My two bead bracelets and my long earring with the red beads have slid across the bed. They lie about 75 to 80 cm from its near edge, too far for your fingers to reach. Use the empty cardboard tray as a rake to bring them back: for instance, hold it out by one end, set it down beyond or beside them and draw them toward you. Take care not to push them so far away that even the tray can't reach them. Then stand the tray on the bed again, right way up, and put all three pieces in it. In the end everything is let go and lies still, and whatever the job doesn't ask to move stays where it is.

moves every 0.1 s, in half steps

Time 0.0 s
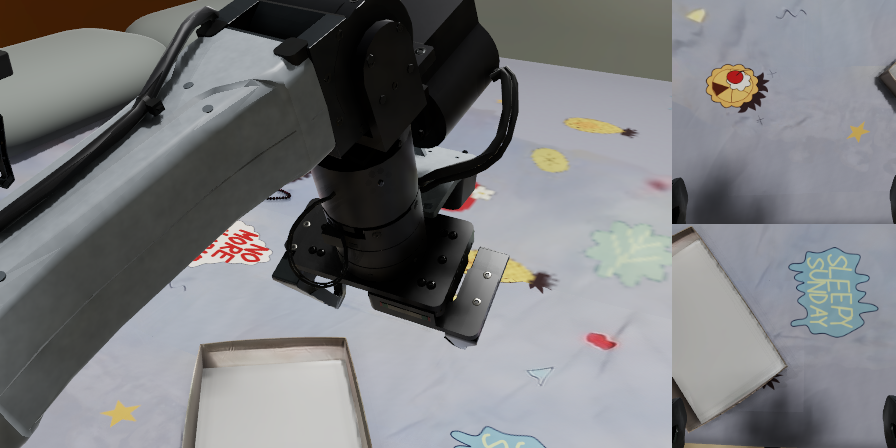C529 R509575352519590540588502453098 L402573411522588542587502451098

R496516514500494500495
R492532527500488500495
R486564553502474499486
R481584577505462497488
R480598599507452496480
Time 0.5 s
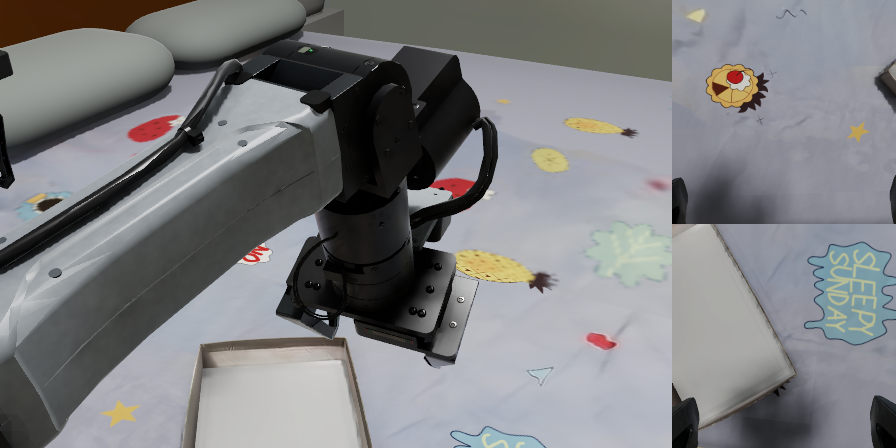C529 R506587359513592538593502464083 L402573411522588542587502451098

R479600615513448495486
R482600623515446494480
R480602624516446496487
R482584611518450495485
R485570600518456495491
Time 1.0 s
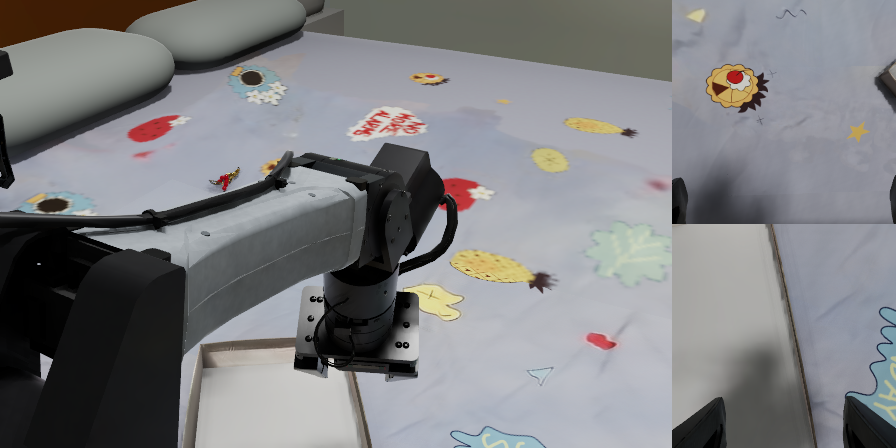C529 R501610377500591541600502494057 L402573411522588542587502451098

R487546576516464496491
R489530561514472497495
R489514538511482499500
R489506522507488501500
R488504511505492504500
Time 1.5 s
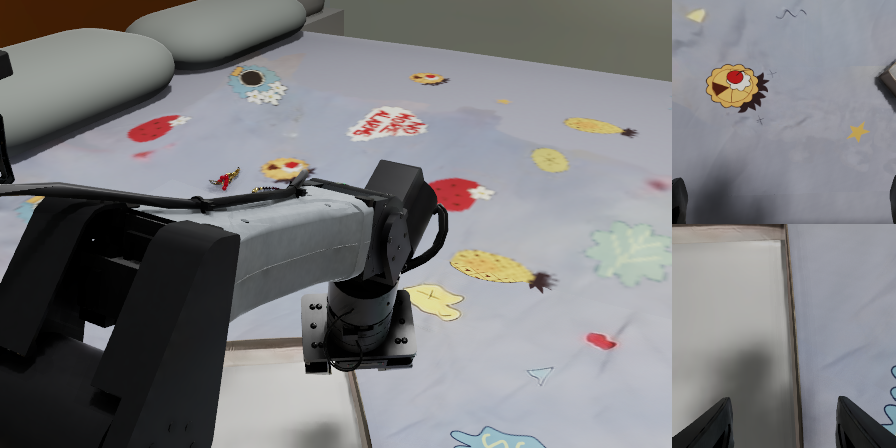C529 R501615386498589546600499506052 L402573411522588542587502451098

R490506506503494505500
R489506504500494504500
R488506502500494504500
R489508501
R491506500
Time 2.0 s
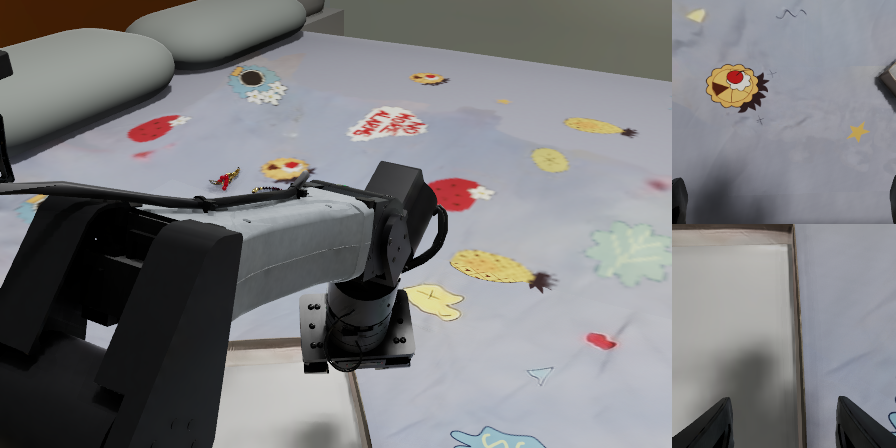C529 R500615386496588547600500508052 L402573411522588542587502451098

R496504500
hold
hold
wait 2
R505518502
R510536506
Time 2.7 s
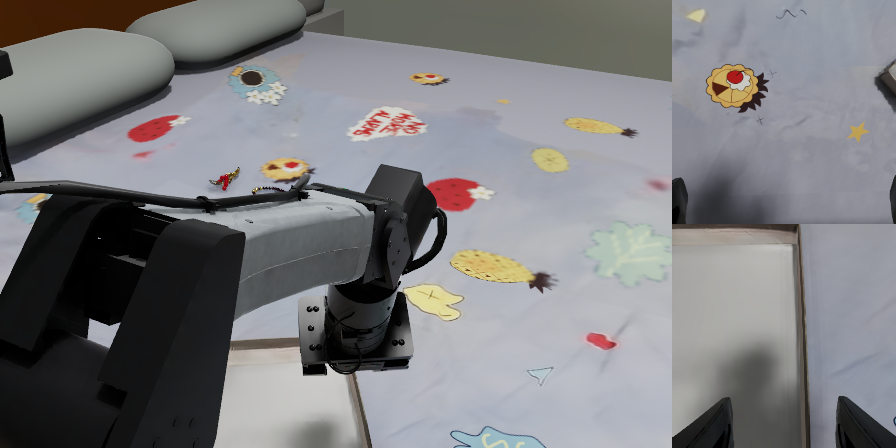C529 R500616386495588547600501510052 L402573411522588542587502451098

R517570506
R525594511
R521594513503500498494
R522584515507502496494
R520554516510502494495
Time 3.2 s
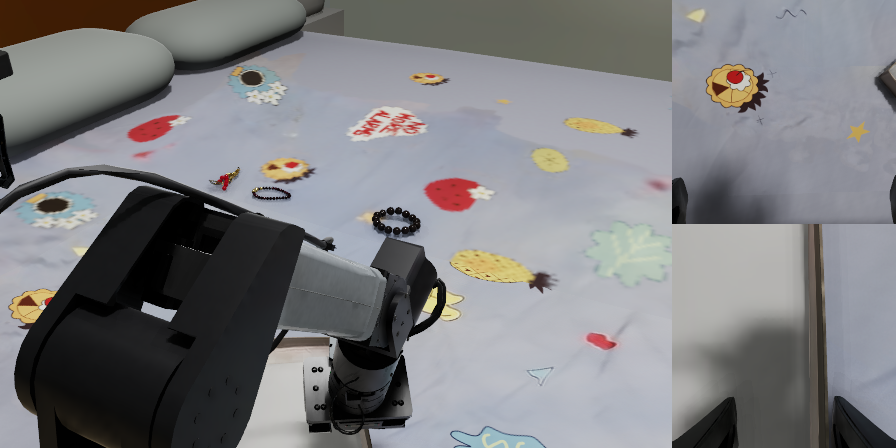C529 R500636386492590542599504511048 L402573411522588542587502451098

R520534519510502494500
R519512517509502495500
R517500514507502496500
R513496507505502497460
R510496501503502498460
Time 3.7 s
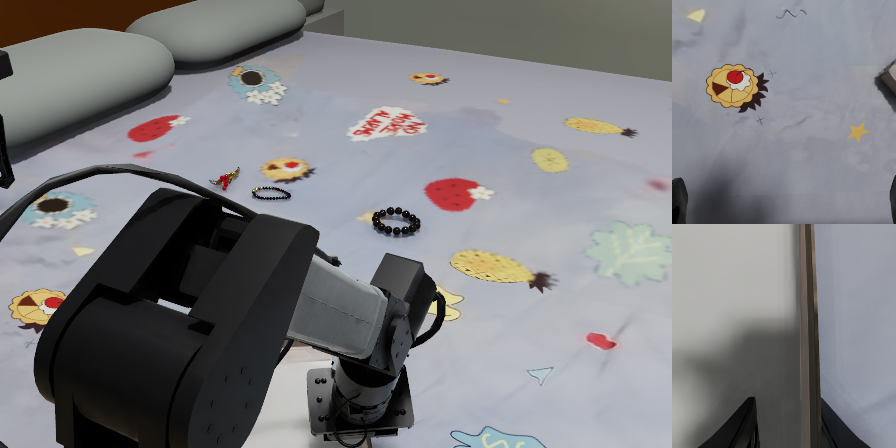C529 R501639388494589546599501511017 L402573411522588542587502451098

R511498499502502499473
R504500495500502500495
R503500496
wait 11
R501474497 L515510494499494487500
R501446497 L532518487497490474500
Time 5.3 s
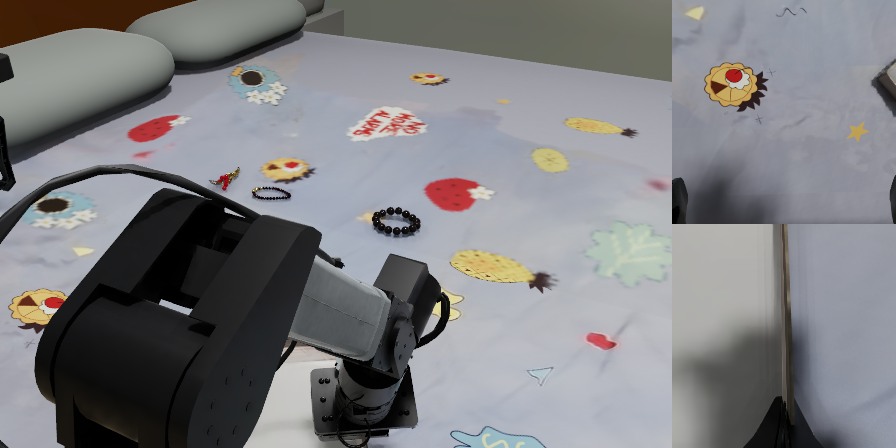C529 R502639387494589546599501510002 L402575411522588541588500452098

R504400519500522500499 L564534475497480449500
R509356548505542497499 L595532470500472427500
R518342589512574493499 L618534466501464408494
R516352606513598495499 L629526473503456395494
R516388594511606499499 L634520482504452388494
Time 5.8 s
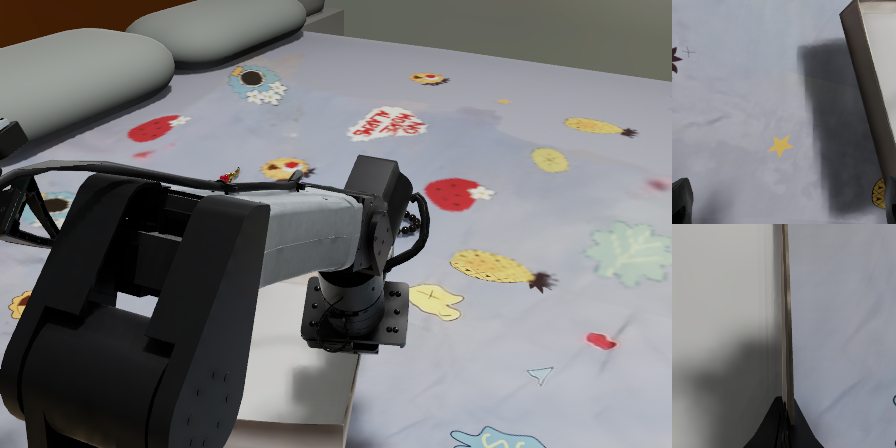C529 R504618397509587548599498485002 L416590401544580541589468467093

R523422581505608502499 L637512490503450383500
R526458554501590502499 L635500495502448380500
R524472535500572500499 L632490502503442379500
R516478516502548499499 L625480506502438377495
R511478512504530495499 L619470507502436373495
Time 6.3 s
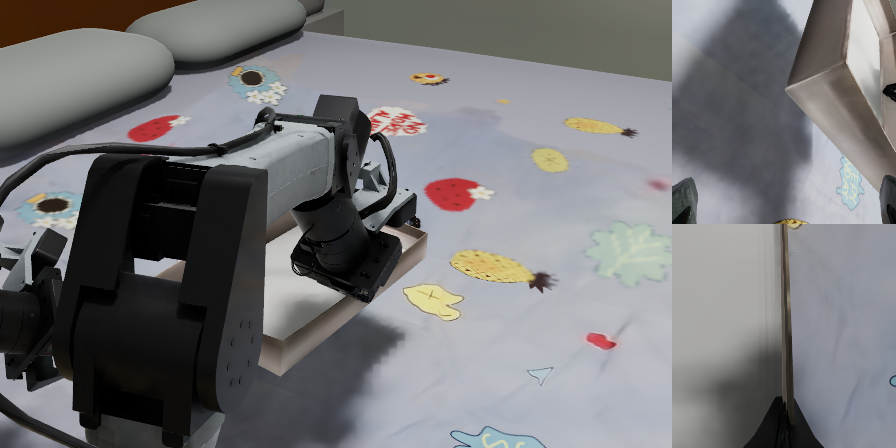C529 R506609408530588538580499440002 L443610389571548552561421491087

R505480513507516496499 L601456512503436374495
R504482519507510496499 L591452511502438377500
R501480522507506496499 L570442507505448390500
R500480525509504495499 L554436502505456399500
R499482523509502495499 L528426505505466415500
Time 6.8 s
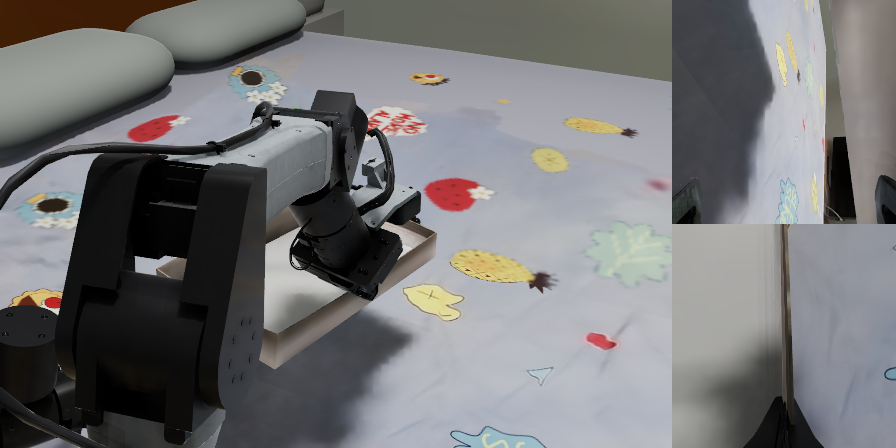C529 R507608408532587537577499436002 L459618388569522569528404502084

R500488516505500497499 L506420510506474433500
R502492512 L492416514506482449500
R505494509 L493438508504490466500
R502498503 L497466502501494481500
L500478500500498488500
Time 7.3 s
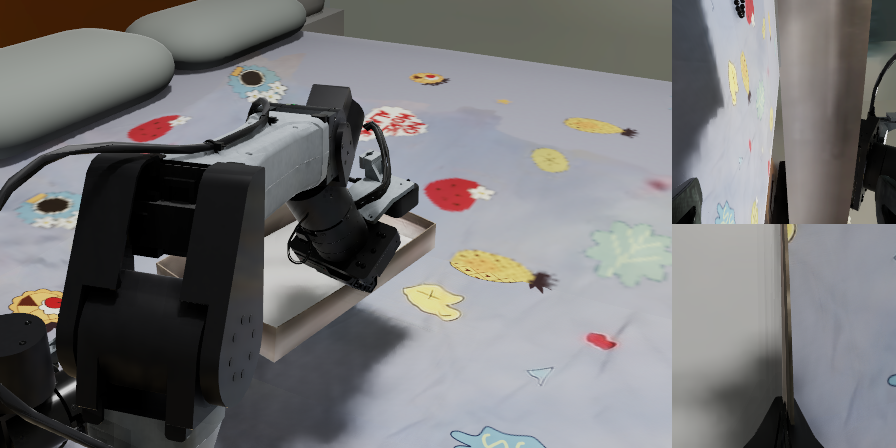C529 R507607410533586538576499436002 L459609390566505575506400501084

L501484497501500493500
L502490499
L503494498
L503496498
hold
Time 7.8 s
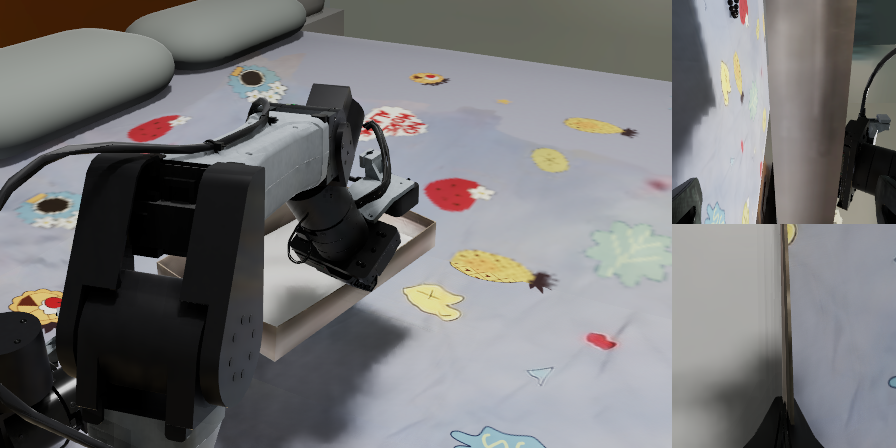C529 R507607410534586539576499436002 L459608390565502576502400501084

hold
hold
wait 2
L509494509
L517488518
L529486536500498500487
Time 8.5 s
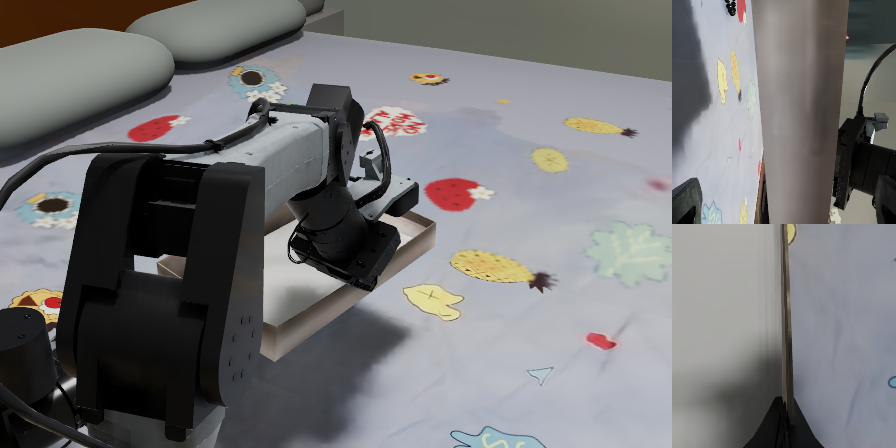C529 R507607410534586539576499436002 L460607390566502575502400501084

L540492551501500502487
L537506550500500504488
L533520539499502507495
L521520521499504507460
L513514511498504505460
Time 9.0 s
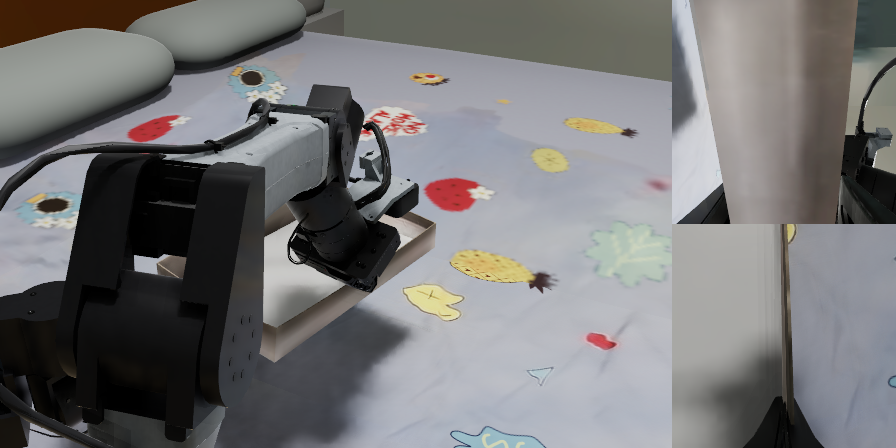C529 R507607410534586538576499436002 L467605397565501576501400501049

L507510508500502504460
L504506507499502503463
L504506507499502503463
L504508507500502504463
L505506504
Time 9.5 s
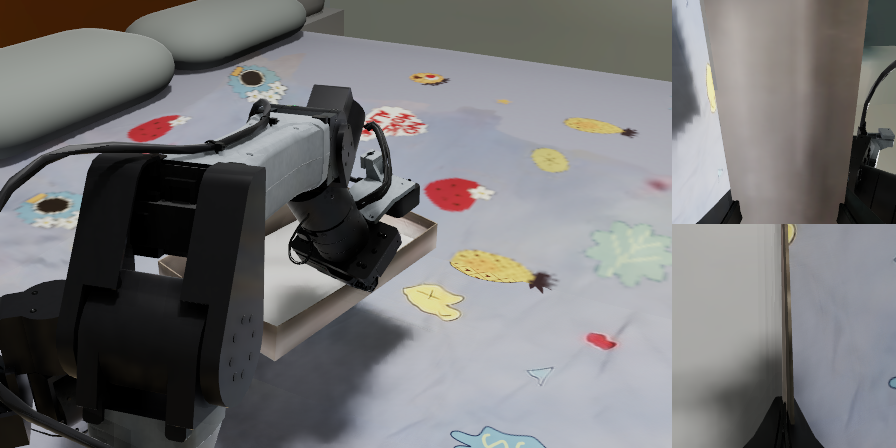C529 R507607410534586539576499435002 L467605398565502576501400501038

L505508504
L502508503
R496500497 L501508502
R495500498 L499508503
R495500498 L498508501
R495502498 L498508501
R495500498 L498508501
R495502498 L498508501
R495500498 L498508501
R495500498 L498508501
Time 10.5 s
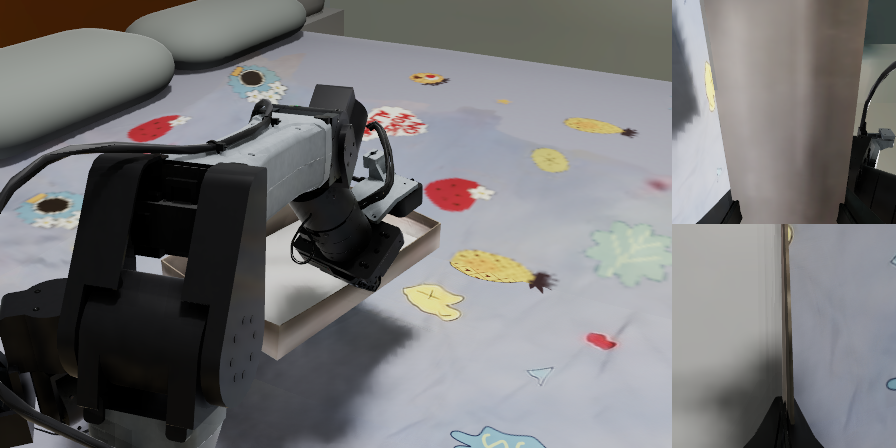C529 R508607410534585539576499435002 L467605398566501575501400501038

R496500497 L498506501
R496500497 L498506501
R496500497497500499538 L498506501
R496500497497500499538 L498506501
R500498500500500500527
R515494506506506499500 L499474498501500486490
R518492508508506498500 L501462497503500480490
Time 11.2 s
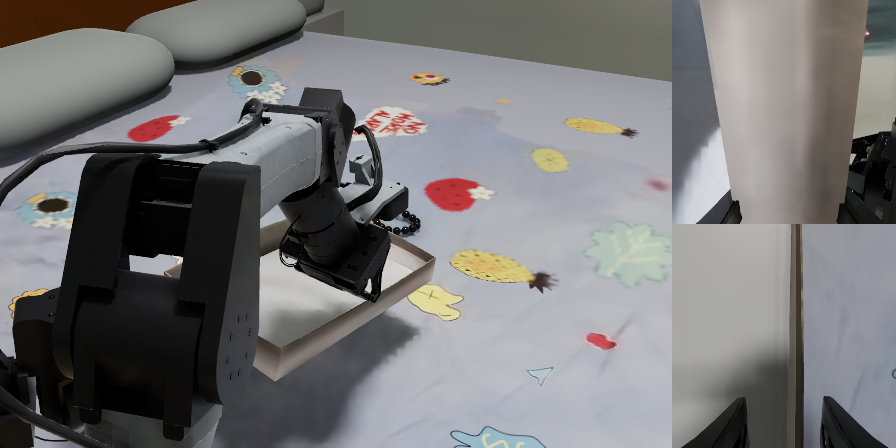C529 R504608409532587537578498438038 L467611398565509575511401502038

R517492509508506498500 L501462497503500480490
R514468504508506498500 L501464497504500482490
R508448498506506499500 L501470497503500485490
R499410478503502498505 L499478498500500488490
R492386454500502500505 L499486498501500493490
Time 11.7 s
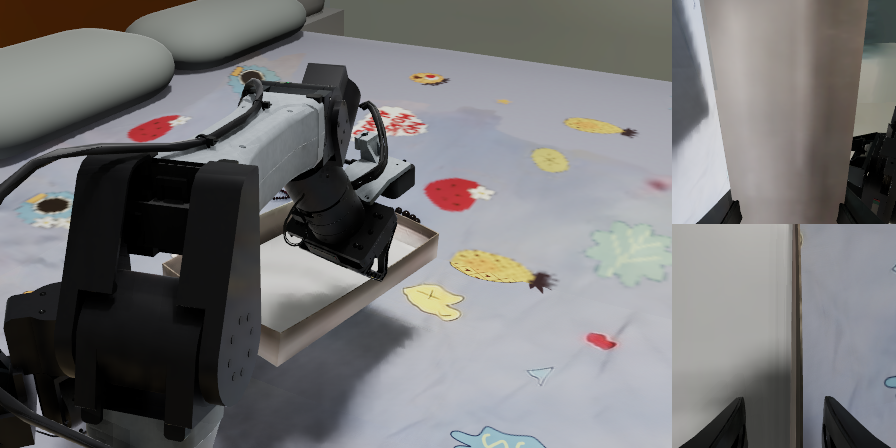C529 R506600410533585540578499437040 L467607398566503575504400501038

R494394400495496503517 L495490516509500511490
R499406354493490504515 L492494534517498527490
R501428318490484506524 L487492571537498557490
R499452310486478508517 L486490597550498582490
R493472320484474509524 L488490614563500604490
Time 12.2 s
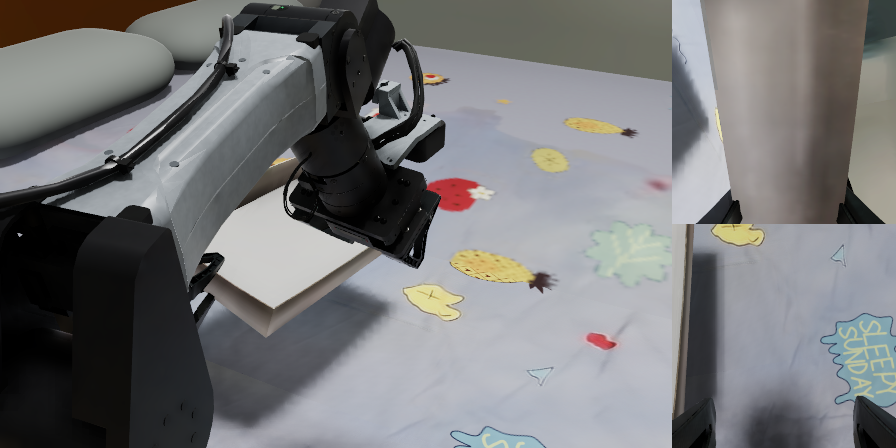C529 R509579383532585543579501439072 L463602411560503580524404485037

R489486329484470512516 L491494615568502618490
R488494351484470512519 L493502614570504626490
R481494368485470511512 L494510616569504631490
R477502405486472512511 L495524622566506635490
R473508431488476511506 L495534626564506638490
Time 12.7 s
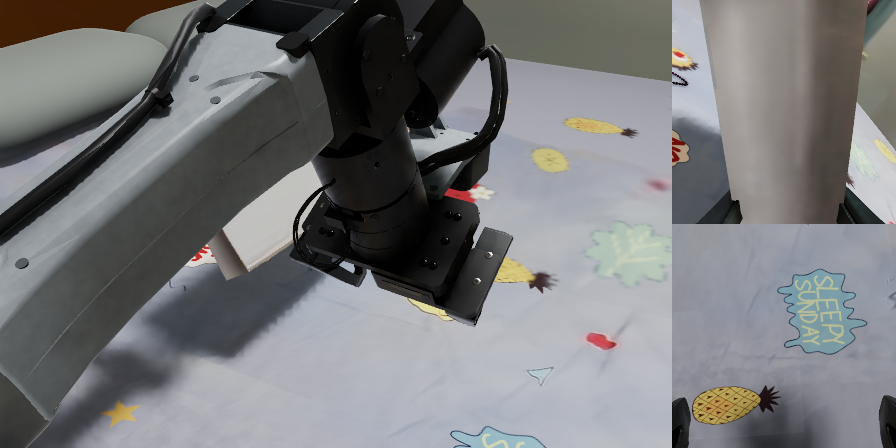C529 R512573356526588541584500446095 L458595438553505585576452456037

R472514463490480510500 L494536632562508639490
R476510481495484507500 L491538636559508639490
R479508491497488506500 L489542639558510640490
R483506494498492505500 L486546643555512639490
R485506494500496504500 L485552648551514641490
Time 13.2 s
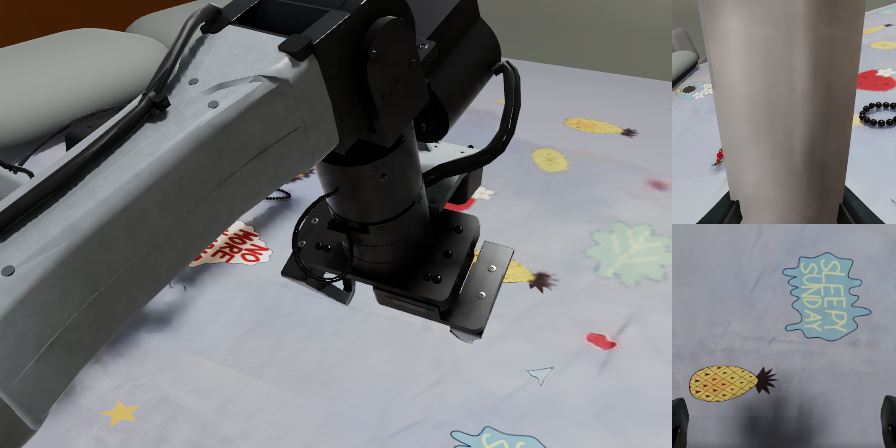C529 R510574353521589539588500452096 L452595468546510588581536453037

R488504495 L484558651547512641490
R488504495 L483560649546512639490
R491506496 L484564647543512639490
R496508497 L483566629536512626490
R499508498 L484566614530510614490
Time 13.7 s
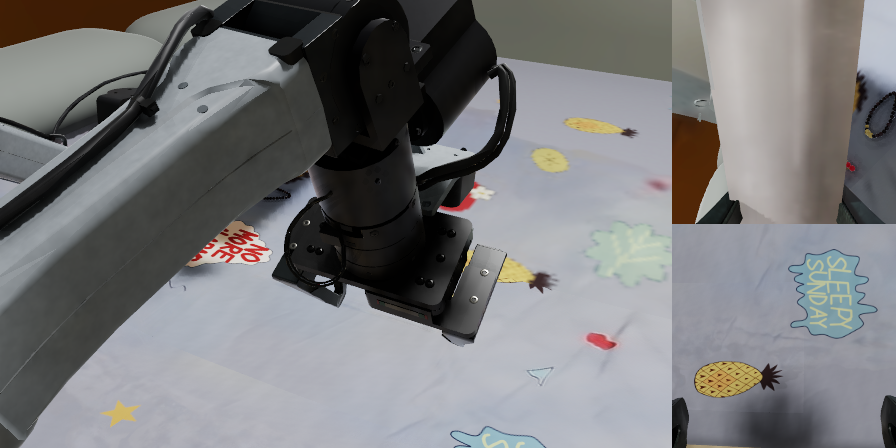C529 R508574352520589540588502453096 L448597499539514591529592474037

L489562582520508589490
L495556560512508571490
L499552531503506546490
L502546515498506529490
L501542506495504516490
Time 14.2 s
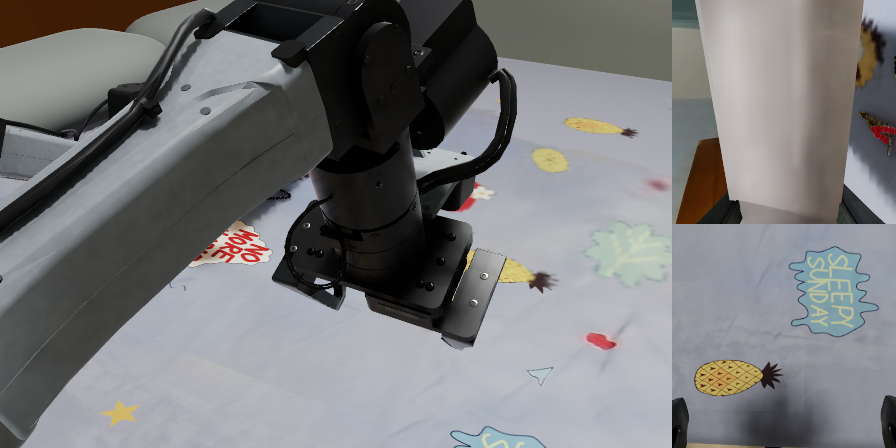C529 R508575352519590540588502453096 L446600507536517592496599484038

L501540506494504510490
L502538508493502508490
L501538506492502507490
L501536506493502504490
L499526503495502503490
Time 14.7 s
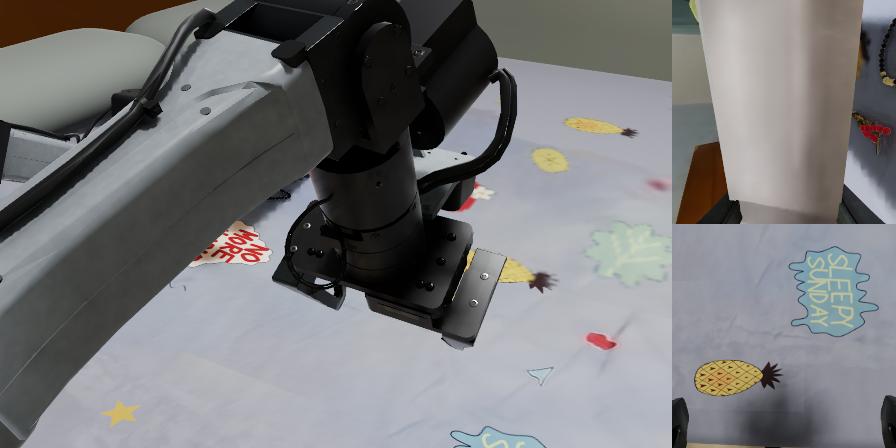C529 R508575352519590540588502453096 L447604508536520591492598482038

L499510503
L499496503
L501488502
L503490501
L502496499
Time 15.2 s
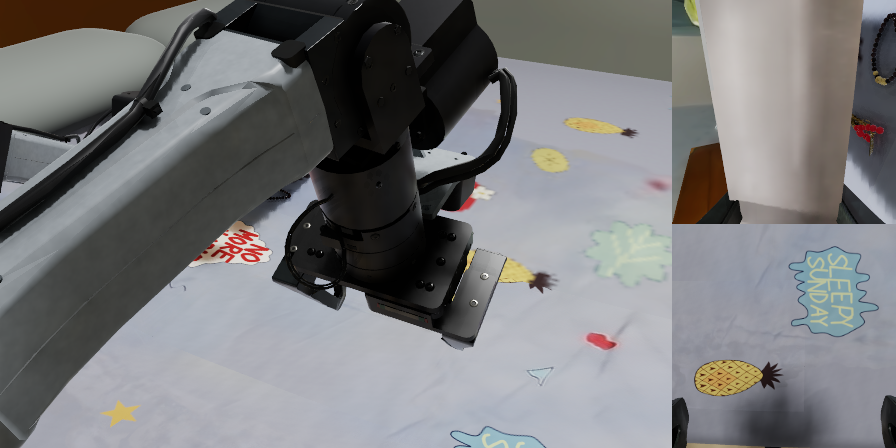C529 R508575352519590540588502453096 L447605508537521591491598481038

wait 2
L501524502498500501490
L503548505
L505588509494500501490
L505622513490500503490
L506620510489500504490
L505596509490500503490
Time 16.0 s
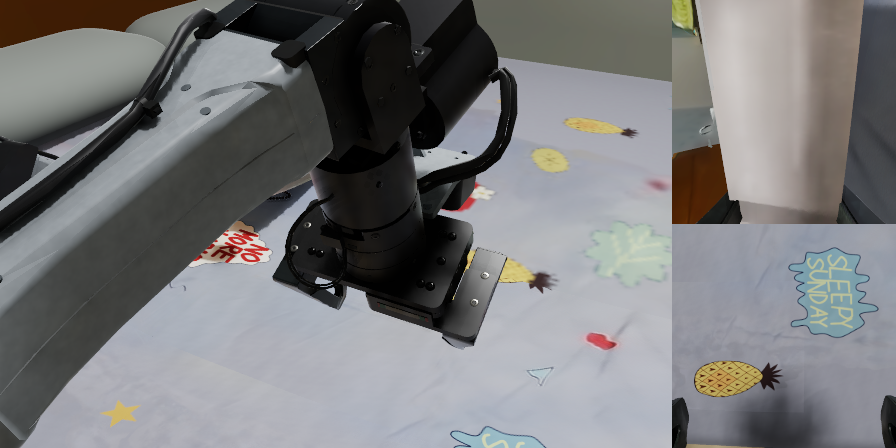C529 R508575352519590540588502453096 L447621510536524590489597478038

L498550492
L491546475491498500490
L474542437489498501490
L459538402488498502490
L448528375485498502490
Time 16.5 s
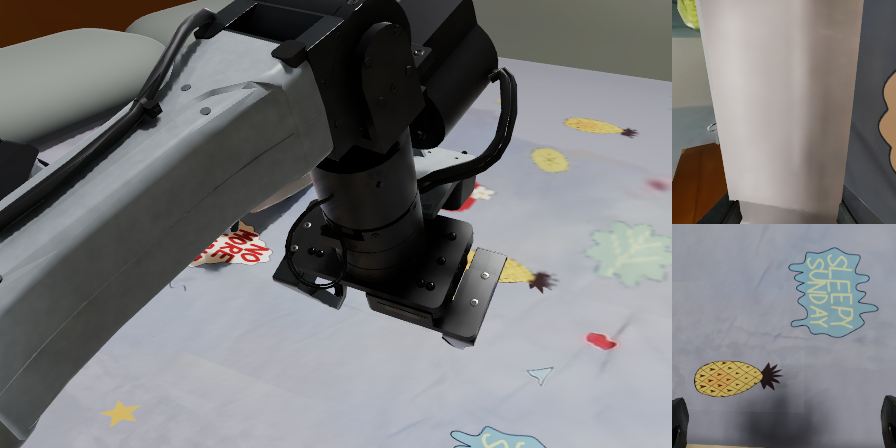C529 R508575352519590540588502453096 L444624502537521591490598482038

L446524367483498503490
L446526367486498503490
L445526368488498502490
L444526367488498502490
L444524367488498502490
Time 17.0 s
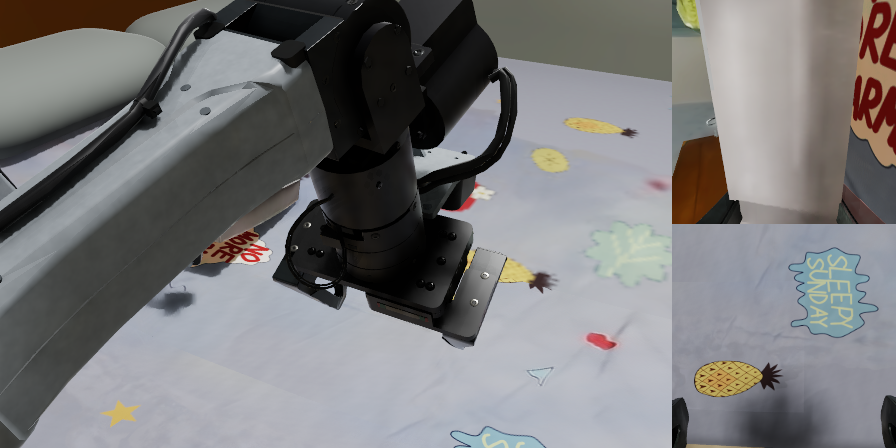C529 R508575352519590540588502453096 L434623477537522590490598480038

L444522367488498502490
L444522367488498502490
L444520367489498501490
L443520365489498501490
L444520367491498500490
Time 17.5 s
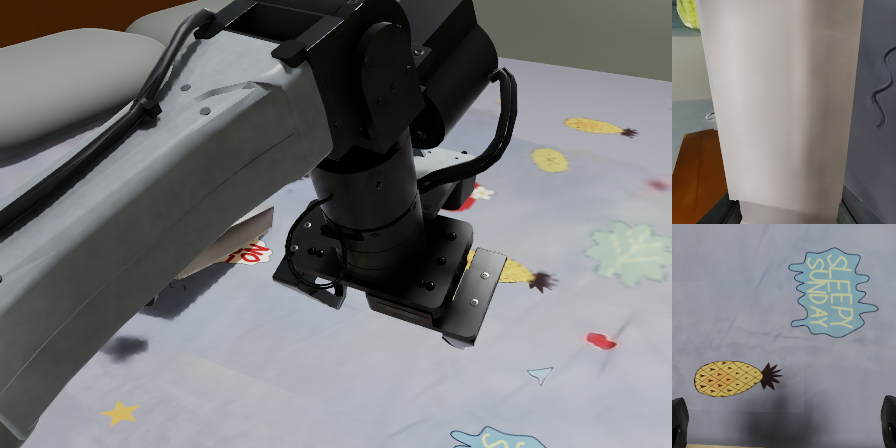C529 R508575352519590540588502453096 L423623452537523590489597480038

L444520367491498500490
L445518368491498500490
L445518368491498500490
L452518385491498500490
L459518402491498500490
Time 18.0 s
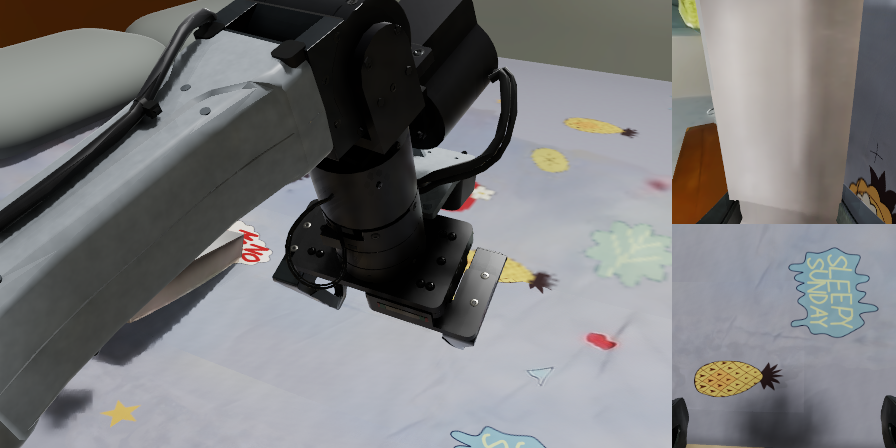C529 R508575352519590540588502453096 L414622428537523590489597479038

L472510438493498499490
L482502460
L493464488503498496490
L498434501508498493490
L524412523513500490490
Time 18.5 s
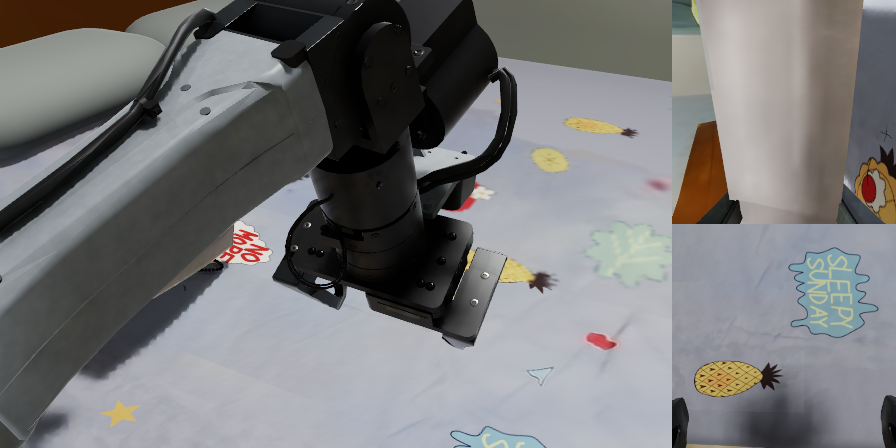C529 R508575352519590540588502453096 L412613425537517591492598485038

L547400543515504489490
L588440563504508495490
L621480572496512500490
L641510579490514503490
L642510581492512502490
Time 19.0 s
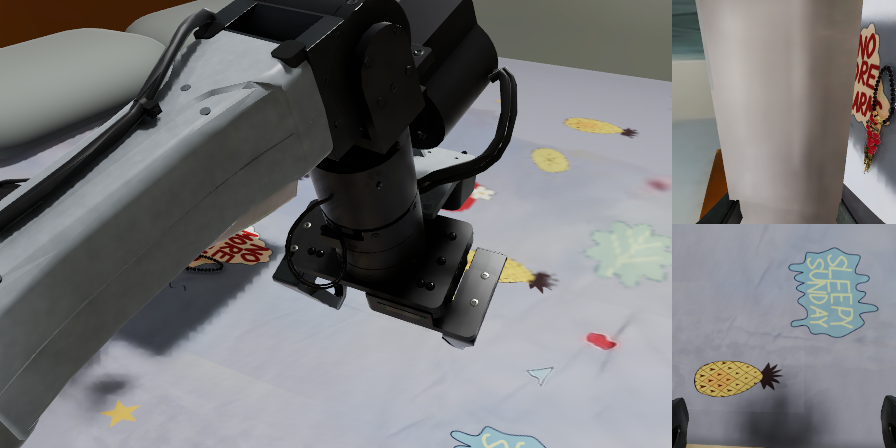C529 R508575352519590540588502453096 L431604438546514588492599489038

L641494584496512500490
L642488586497512499490
L643494583496514500490
L645508579490514503490
L646518576487516505490
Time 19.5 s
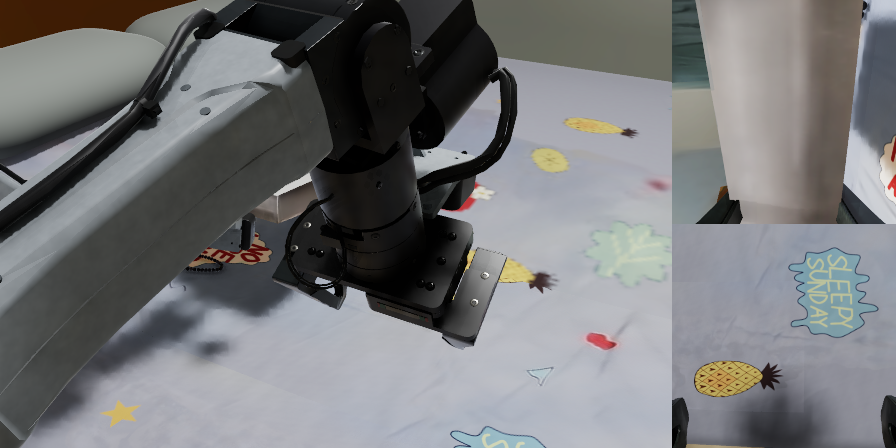C529 R508575352519590540588502453096 L461601458554512583491599491038

L649520574487516505490
L634524563486516508490
L621528552486516508490
L588532531484514509490
L567530517486512508490
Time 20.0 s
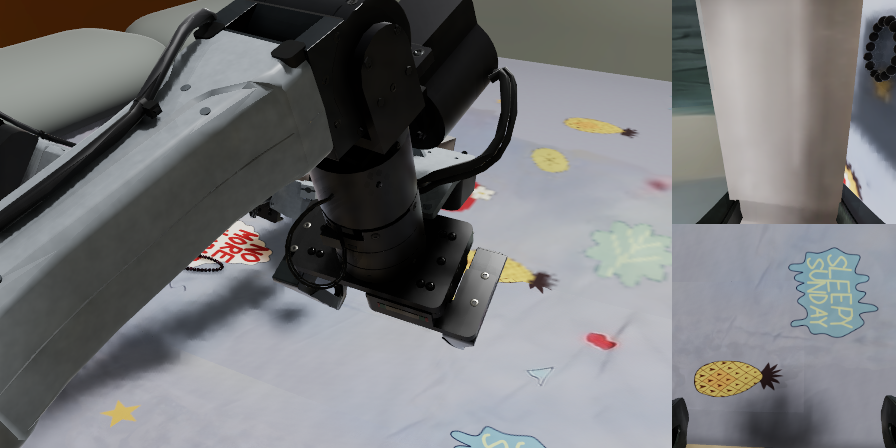C529 R508575352520590540588502453096 L488600475562515577490599490038

L539530501486508508490
L524526494490504506490
L514522488491504505490
L513518486495502503490
L514514488494502501490
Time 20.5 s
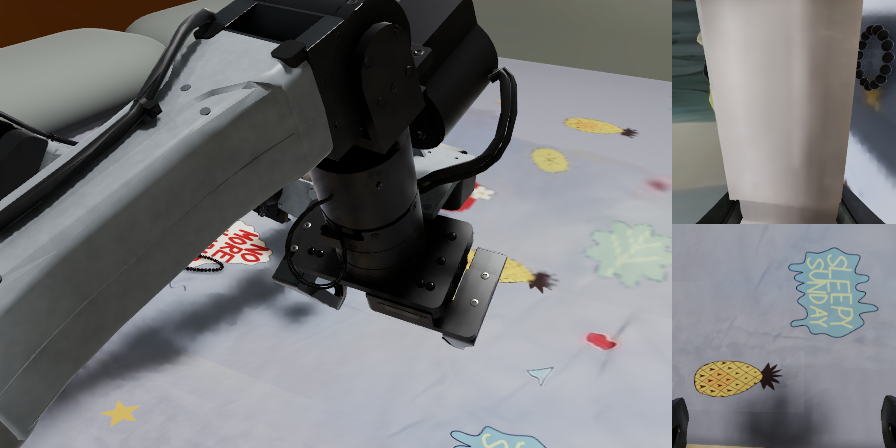C529 R508575352520590540588502453096 L491603477563519576487598487038

L512512489
L510510490
L506508494
L502504499
hold
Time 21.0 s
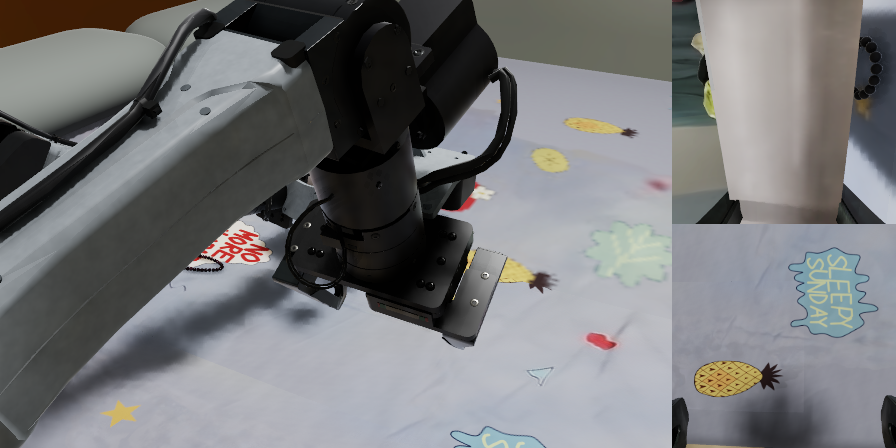C529 R508575352520590540588502453096 L492604475564521574486598484038

hold
L499496503
L499496503
L498496501
L498500501
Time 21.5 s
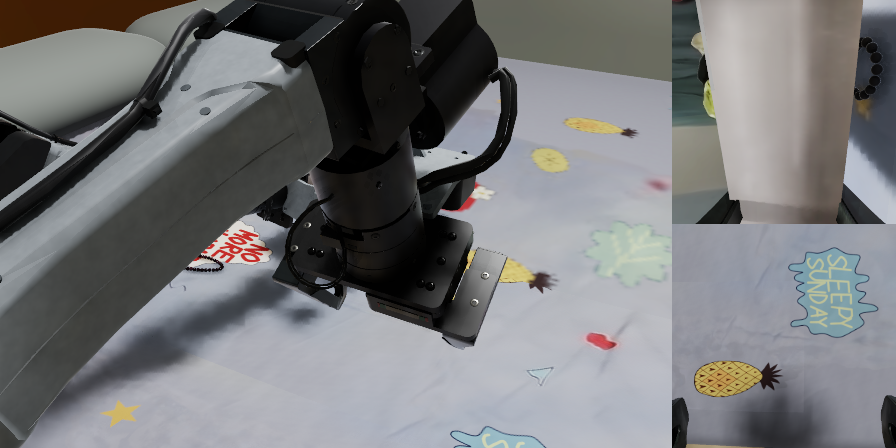C529 R508575352520590540588502453096 L492604475564521574487598484038

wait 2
L501526506499500503490
L506550510
L514590517496500505490
L517616522495500507490
L517606522496500505490
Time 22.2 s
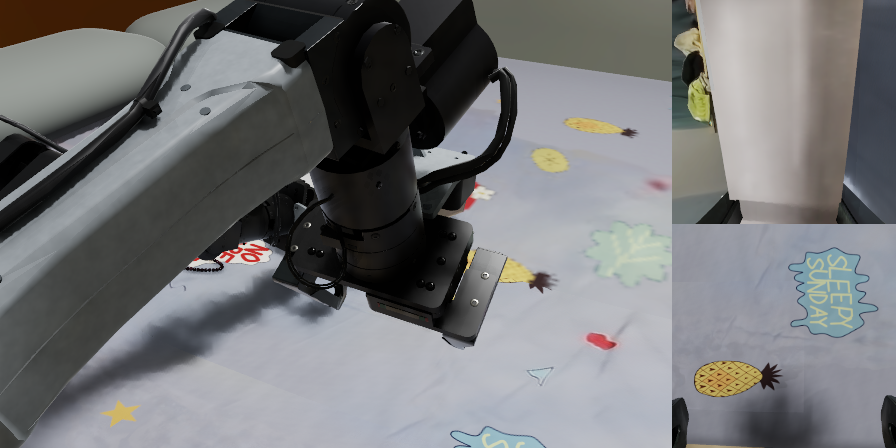C529 R508575352520590540588502453096 L494620477563526574483597480038

L513582520497500504490
L500540504
L487534489
L459532456497500506490
L434528427497500506490
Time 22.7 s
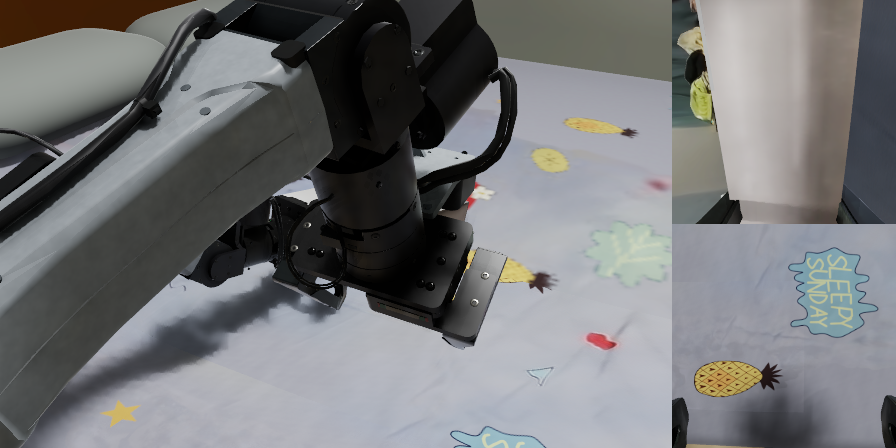C529 R508575352520590540588502453096 L494625476563522574486598483038

L413520402493500508490
L405514395492500511490
L404514391494502510490
L403516392494502510490
L403516392494502510490
